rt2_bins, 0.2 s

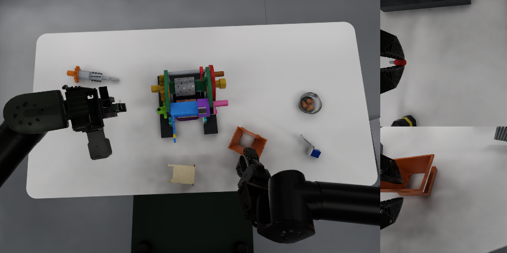R 327 -173 50, 58 0 -82, -76 38 -53, 24. L 484 229 65, 24 -7 -97, -13 99 -10, 10. Camera 284 -8 867, 17 1 -99, -3 -100 -1

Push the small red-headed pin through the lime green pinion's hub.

0 128 128 128 128 128 128 190 128 123 139 117 147 145 255
